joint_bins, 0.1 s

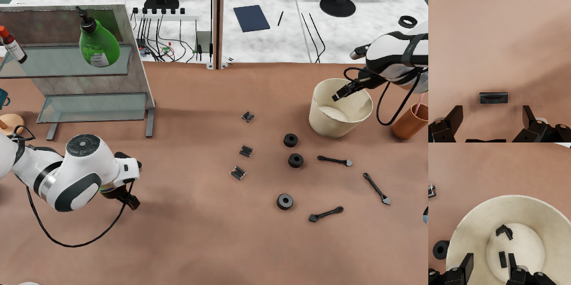R joints 2 20 2 -114 29 144 -47, 662 -436 169, 22 30 -93, 52 -84 -15, 49. L joints -39 11 3 -157 -2 166 -6, 315 302 19, -2 0 -100, -48 -88 1, 80. Camera 14 2 887, 53 0 -85, 2 -100 1

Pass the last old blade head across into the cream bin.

128 128 128 128 128 128 128 138 128 128 128 128 128 128 128 227
